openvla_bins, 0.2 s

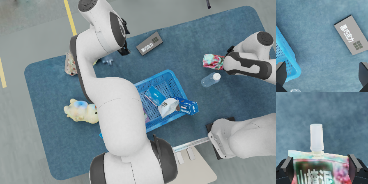R 498 -166 1104, -4 15 99, -16 97 -16, 59. L -46 -222 872, 30 12 94, -4 -99 14, 85. Camera 1158, 0 -14 -99

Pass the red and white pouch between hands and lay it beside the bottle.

132 134 143 128 127 129 56 128 128 128 128 128 128 255
